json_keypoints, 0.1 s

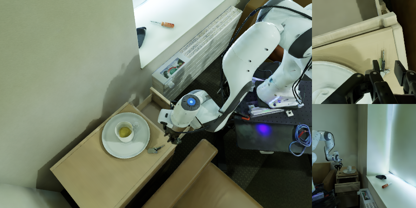R 564 308 285, 18 9 -98, -54 84 -2, 30. Camera 602 620 1266, 3 -45 -89, -100 -8 0
{"arm": {"points": [542.5, 296.9, 402.2, 577.1, 287.1, 285.1, 550.5, 329.0, 284.2]}}

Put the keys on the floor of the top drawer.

{"arm": {"points": [562.4, 310.9, 406.0, 596.1, 303.9, 288.4, 567.8, 344.6, 288.3]}}
